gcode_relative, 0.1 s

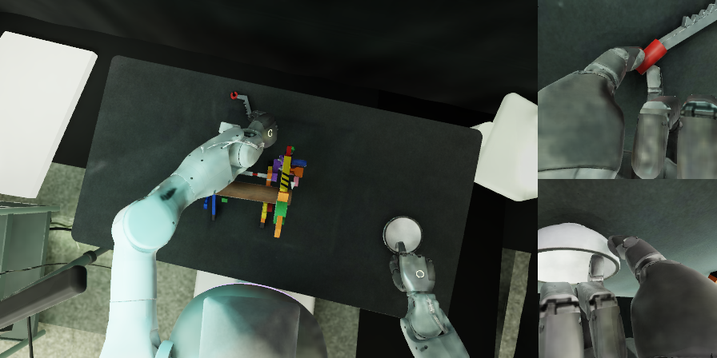R 278 -377 49, 27 12 -95, -95 20 -24, 13, tips -45 -85 195, -43 -105 195, -27 -79 96, -7 -82 91, 12 -87 82. L 579 85 13, 32 38 -87, 67 -74 -7, 11, tips -46 84 191, -47 106 192, -26 78 96, -7 82 92, 11 86 82. Camera 381 10 1287, 4 1 -100, 16 -99 0

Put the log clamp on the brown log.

T1 G91 G1 X1.1 Y-0.3 Z-1.3 A0.0 B0.0 C0.0 S12.5
T2 G91 G1 X0.0 Y0.0 Z0.0 A-0.1 B-0.1 C-0.1 S0.0
